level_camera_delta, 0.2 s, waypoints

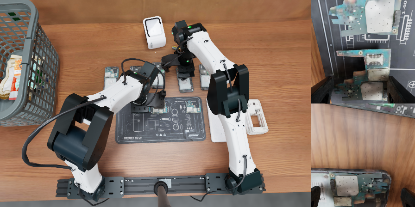R 120 766 414, 0 100 -1, -12 1 99, 81. L -61 756 246, 0 100 4, 4 4 -100, 53. Camera 783, 0 95 32, 100 0 0

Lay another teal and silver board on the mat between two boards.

R499504499502502500501 L498509496499501501493
